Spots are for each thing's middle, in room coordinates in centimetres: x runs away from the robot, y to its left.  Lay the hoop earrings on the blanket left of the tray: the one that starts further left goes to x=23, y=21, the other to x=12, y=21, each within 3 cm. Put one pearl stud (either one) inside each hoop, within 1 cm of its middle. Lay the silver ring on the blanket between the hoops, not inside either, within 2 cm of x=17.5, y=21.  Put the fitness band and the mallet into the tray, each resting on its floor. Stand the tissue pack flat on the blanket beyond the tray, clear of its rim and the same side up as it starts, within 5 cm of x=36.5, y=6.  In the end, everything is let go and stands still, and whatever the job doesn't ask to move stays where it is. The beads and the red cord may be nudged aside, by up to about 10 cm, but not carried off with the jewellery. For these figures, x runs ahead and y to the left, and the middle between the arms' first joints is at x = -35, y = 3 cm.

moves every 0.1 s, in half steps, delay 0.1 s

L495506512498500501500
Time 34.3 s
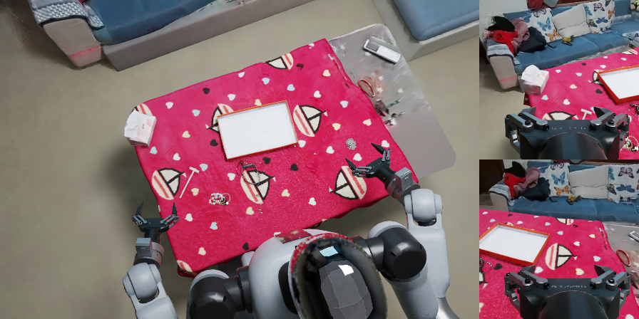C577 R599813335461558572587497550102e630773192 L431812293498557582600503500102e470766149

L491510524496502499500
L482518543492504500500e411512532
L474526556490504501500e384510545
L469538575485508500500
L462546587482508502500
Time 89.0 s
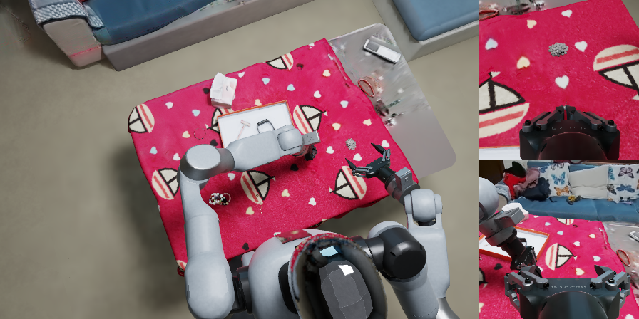C577 R599813335461558572587497550102e630773192 L576863345550586509518500402006e466753305

hold
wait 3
L492488502
L482476503500498500500
L459472509500494500500
L440476510
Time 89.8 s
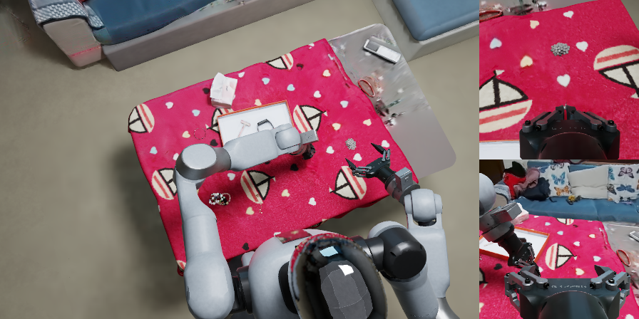C577 R599813335461558572587497550102e630773192 L573860346550586510519500402006e462751305

L412486515500494500500
L397492518500492500500
L384500517500492500500
L384500517500492500500
L380502519500492500500
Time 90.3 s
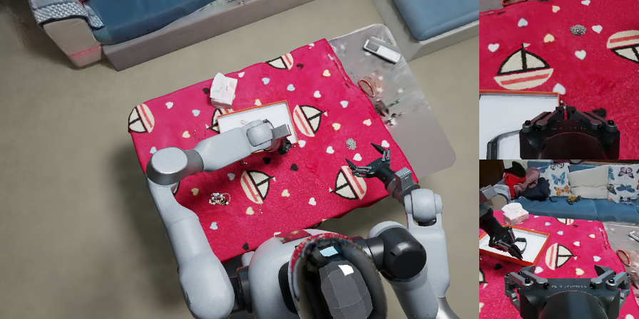C577 R599813335461558572587497550102e630773192 L547857351549586513527500404006e444745300

L381500520500492500500
L379502521500492500500
L381502520500492500500
L377504522501490502500e444498455
L376502526501490502500e447502452
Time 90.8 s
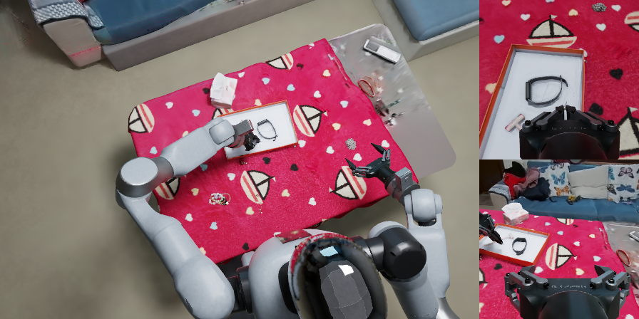C577 R599813335461558572587497550102e630773192 L516857356548586517534500406006e428740290

L380500525500490500500
L379500527500490500500
L374502527500490500500
L370504528501490502500e469508461
L370510526501488502500e475516466
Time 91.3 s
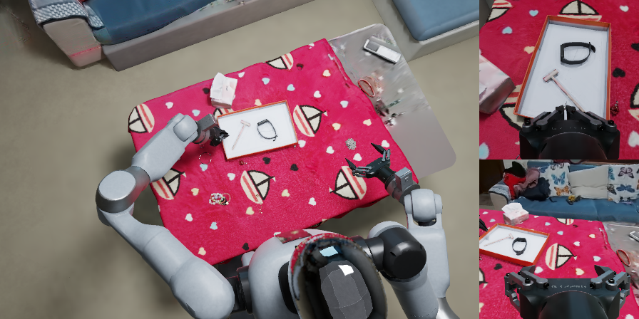C577 R599813335461558572587497550102e630773192 L485857362547586521541499409006e417739281

L379512527502488499500
L399532519501492502500
L417550515501492502500
L452556507
L473552502
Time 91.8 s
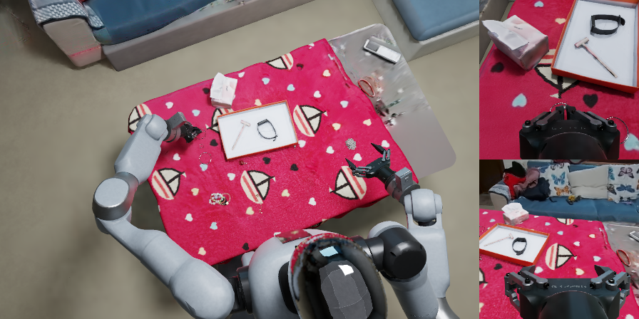C577 R599813335461558572587497550102e630773192 L460863368545586525549500413006e415744277

L492532502
L496518499e506520498
L498506501e503514497
hold
hold
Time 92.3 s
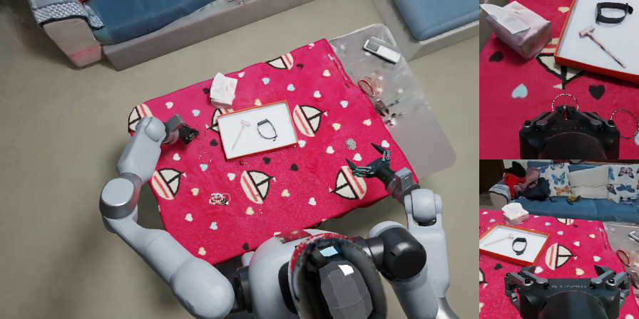C577 R599813335461558572587497550102e630773192 L458869368545586525549500413006e418748277

hold
L499504498
hold
hold
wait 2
R490510503497502499460 L502500499500500500517
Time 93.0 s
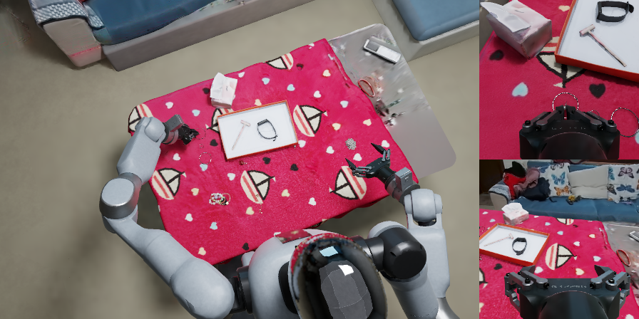C577 R599813335461558572587497550102e630773192 L457869368544586525549500413006e417748277

R481522506493504498460 L502500499500500500517
R460536513489504497460e524514530 L499484496500500500512
R449546518488506495460e530522543 L495470491
R429564520482506495460 L485448478500494500500
R418576526477510495470 L480438462500490500500
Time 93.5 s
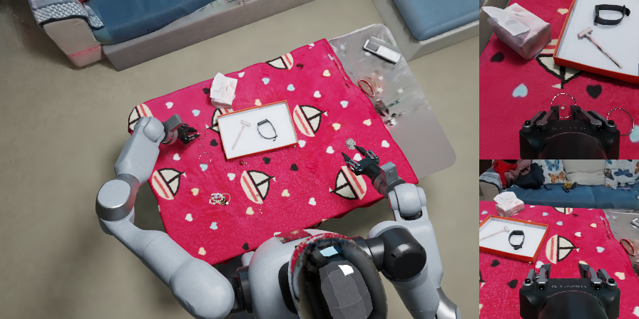C577 R593821339467564569590498544041e636776201 L456865366544586525550500413021e414746274

R412608519469510487485e668458737 L472436431500488500500
R405628517464512484495e603506761 L468438410499486498500
R405634519463512482500e535544759 L460446393499484498500e439470366
R409630524464512480500e476568732 L460452387499482498500e452476360
R420610531471510482500e439574680 L462452386499482498500
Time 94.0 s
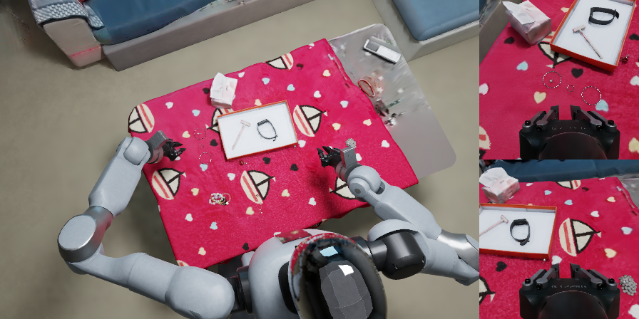C577 R572843344478581555594503533019e657776243 L443851346539587531562500422021e400735248

R423584536480508489500 L461450389499484498500
R443564526484508495500 L465452400500484500500
R457554518486508496500e448530560 L463458407500484500500
R479534513492504496500e477506547 L474466424502490499500
R488520508 L477474440500490500500
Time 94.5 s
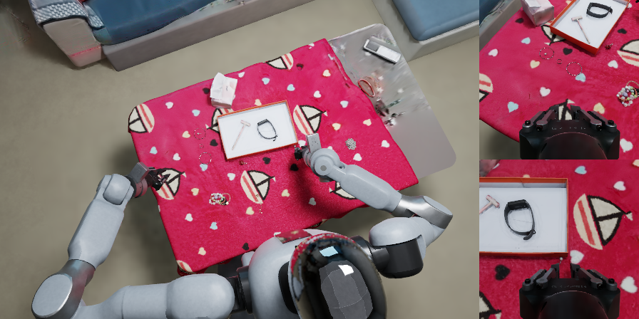C577 R557861349488590542597501525019e643790270 L432840321534587536573500432021e395727218

R497510505 L491482463
R499504503e513480529 L494490481
Re513478527 L498494494
R506498505 L499496498
hold
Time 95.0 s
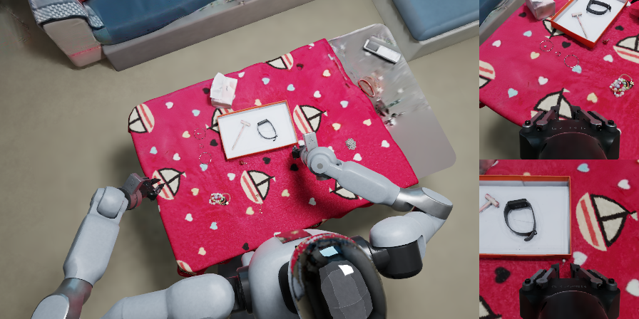C577 R556864350489591541597500525019e643788277 L429837312532587537576500435021e397724207

hold
hold
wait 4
R499506504
R496514508
R495522510e501486529
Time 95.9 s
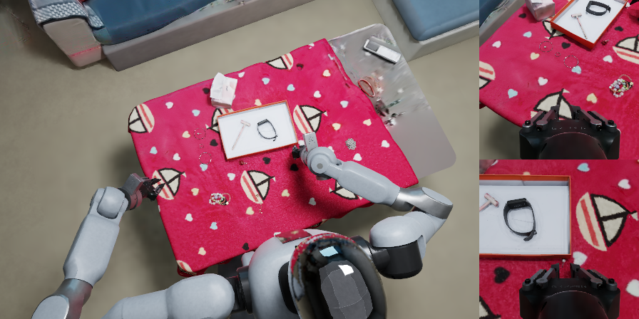C577 R556865351489591541597500525019e643787277 L429837312532587537576500435021e397724207

R493526511e501482537
R502522512
R502516508
R501508504e503488518
Re503488518
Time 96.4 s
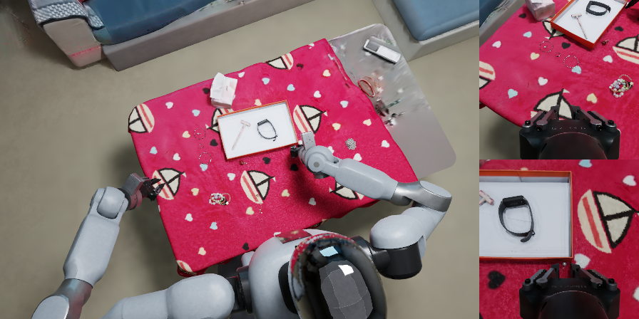C577 R555869353489591541597500525019e643786282 L429837312532587537576500435021e397724207

hold
hold
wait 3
R499504498500500500494
R499506498500500500494
R499504498500500500491
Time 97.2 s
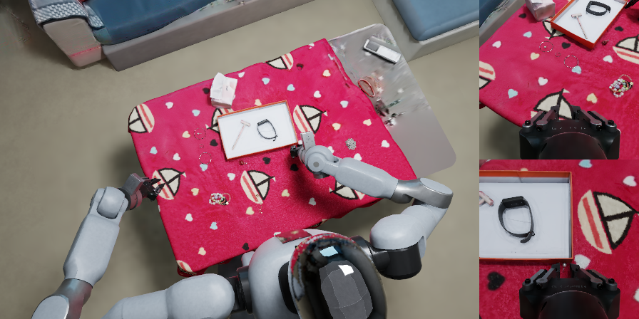C577 R555870353489591541597500525015e643784284 L429837312532587537576500435021e397724207

R497502499500500500492e502490514
R497500499500500500494e502490514
R501498504502500499495
R502488499500500500495
R500478494500500500495
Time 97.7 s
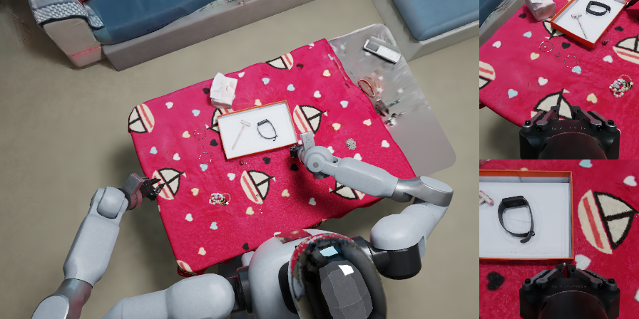C577 R555870353489591541597500525005e644783285 L429837312532587537576500435021e397724207

R500458494500500500504
R499448490e520466523
R499450496e520462529
R499458498
R499478496
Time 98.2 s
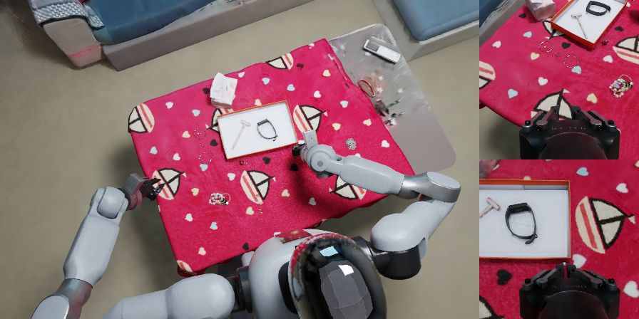C577 R556861351489591541597500525005e647779288 L429837312532587537576500435021e397724207

R497490499
hold
hold
R485494498503498501500
R470492497503494501500
R441494491501488502500
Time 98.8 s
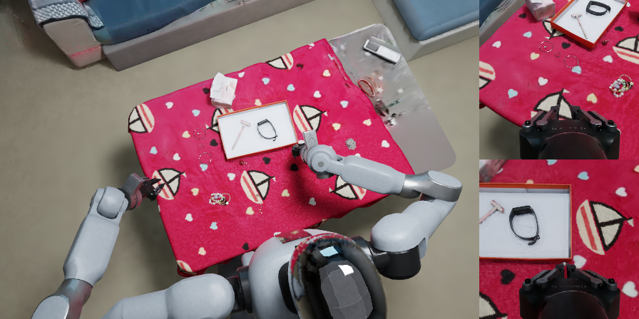C577 R555858351489590541597500525005e647778289 L429837312532587537576500435021e397724207

R420494492503486501500e459512542
R395496491503482503500e441516552
R379498489505478503500
R371500488505476503500
R367504485503476501500
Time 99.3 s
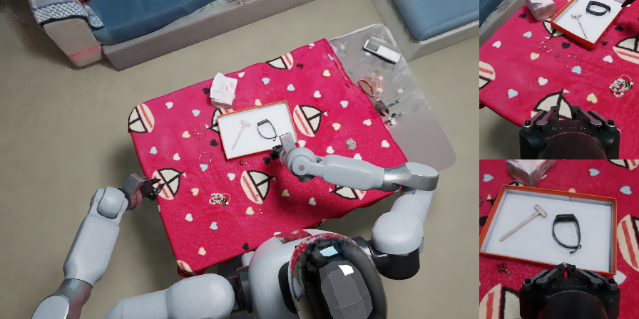C577 R529857349480589542591501541005e632783298 L429837312532587537576500435021e397724207

R369502489503476501500e408508556
R366500487505476503500e407496558
R370500492505476503500
R369502489505476503500
R371504490504476501500
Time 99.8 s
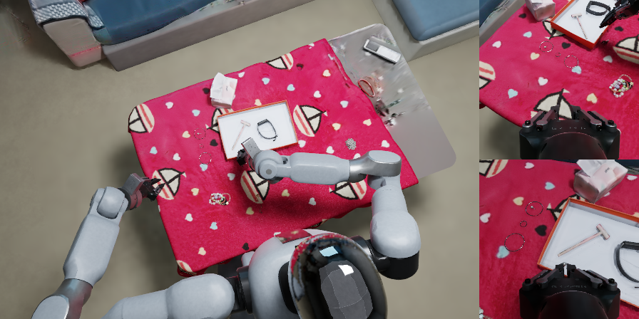C577 R498857345470587539581502559005e611787308 L429837312532587537576500435021e397724207

R370508486504476501500e395478541
R387524495504480501500e407472537
R408540500506480500500
R448554502504488499500
R475558501502494499500
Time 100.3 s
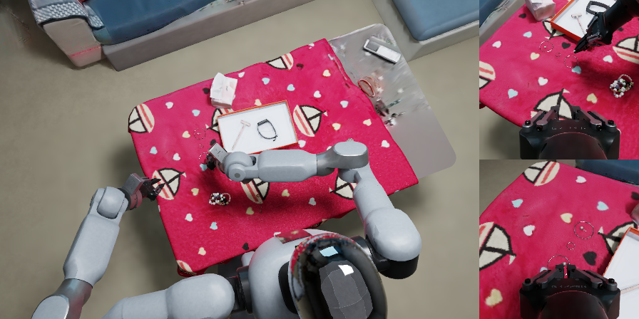C577 R465862342459585534566501575005e586784315 L429837312532587537576500435021e397724207

R494542506e476478518
R501528502e482472522
R499506509
R501502504
hold
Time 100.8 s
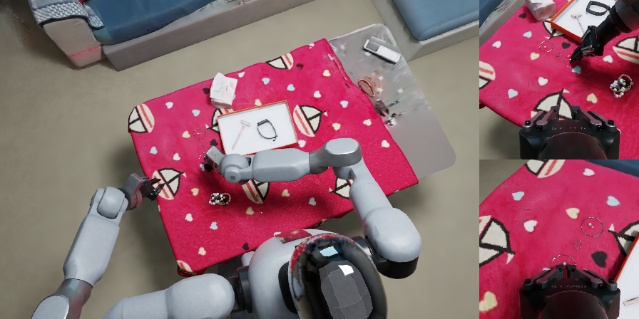C577 R463869342459585534565501576005e581781317 L429837312532587537576500435021e397724207

hold
hold
R501500502502502499522
R501500502502502499522
R497488499500500500516e497480516
R500478500500500500505e498472521
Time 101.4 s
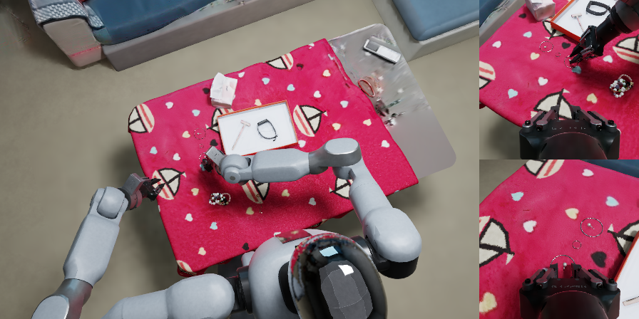C577 R463869342459585534565501576024e581781318 L429837312532587537576500435021e397724207

R503452503
R510442497
R525430480
R541426464e547470523
R550436451e551470522
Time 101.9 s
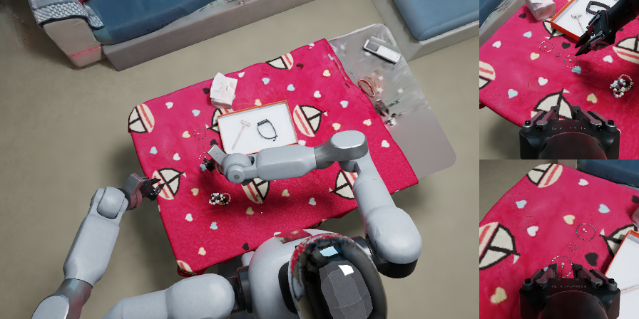C577 R467856339460585535566500575026e586775322 L429837312532587537576500435021e397724207

R553444450
R548460453
R538468461
R526480475e516478512
R516488484e507474515
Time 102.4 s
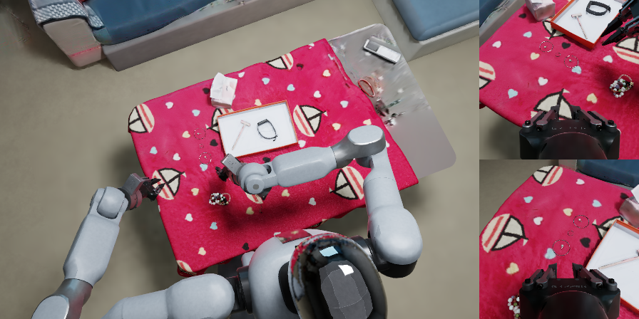C577 R479845329459585535565501576026e596771325 L429837312532587537576500435021e397724207

R510492497
R504498499
hold
hold
hold
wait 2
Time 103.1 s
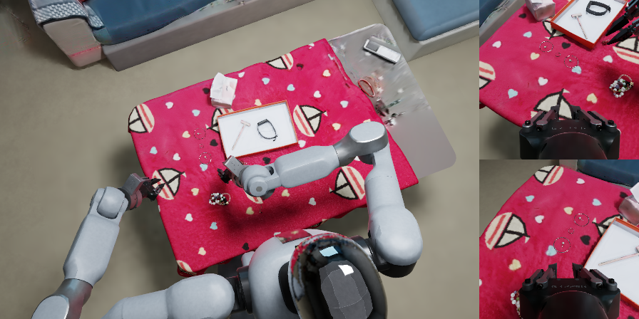C577 R480844327459584535565500576026e597768327 L429837312532587537576500435021e397724207

hold
hold
hold
hold
hold
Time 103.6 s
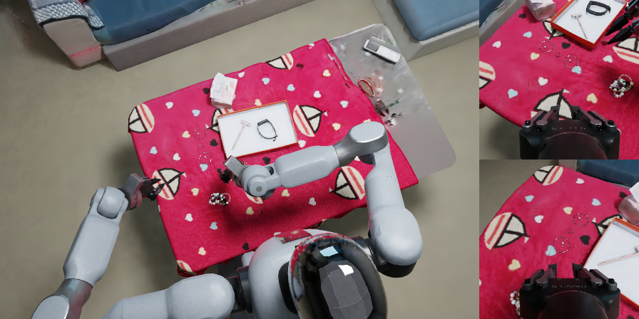C577 R480844327459584535565500576026e597768327 L429837312532587537576500435021e397724207

hold
hold
hold
hold
hold
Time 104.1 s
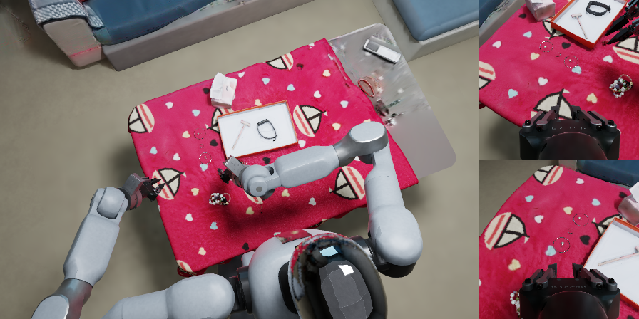C577 R480844327459584535565500576026e597768327 L429837312532587537576500435021e397724207

hold
hold
hold
hold
hold
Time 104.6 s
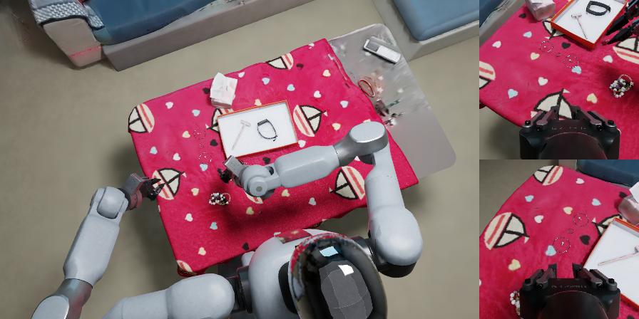C577 R480844327459584535565500576026e597768327 L429837312532587537576500435021e397724207

done
